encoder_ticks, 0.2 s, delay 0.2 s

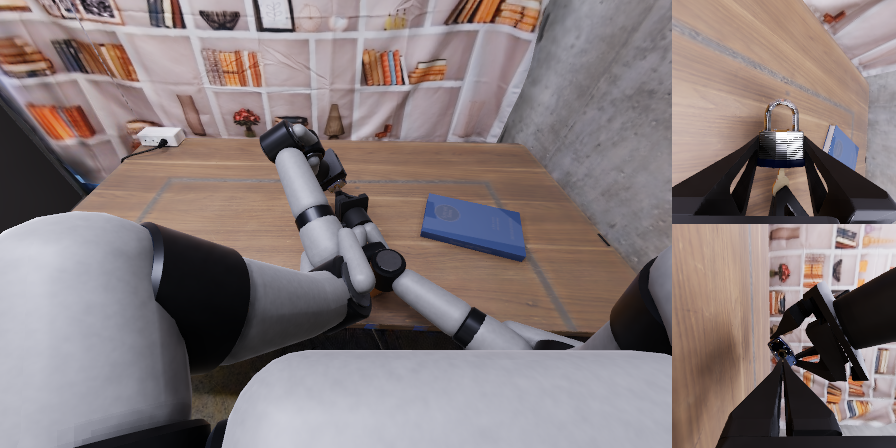R joints -4 18 -46 -105 -77 27 -2, 579 50 106, 93 36 -5, 6 0 100, 1. L joints -10 -36 18 -104 -7 88 -5, 635 63 108, 55 -41 -73, 14 -82 56, 50. Torso joints 680. Base. Camera 62 58 541, 69 0 -72, 0 -100 0
2002,2257,1523,856,1176,2352,2024,1,1931,1634,2248,859,1970,3047,1990,50,680,0,0,2048

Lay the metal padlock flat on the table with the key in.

1996,2241,1533,881,1176,2342,2023,0,1934,1633,2247,859,1970,3048,1990,9,680,0,0,2048
